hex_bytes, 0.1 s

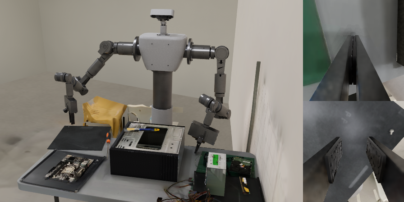R -555 868 1960, 0 100 -5, -48 4 87, 30. L 272 921 1638, -27 96 3, -89 -26 38, 0. Camera 943, 0 34 94, 100 0 0

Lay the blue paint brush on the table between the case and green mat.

84292C86D7D17D87D1AE87F77F680B800800800988
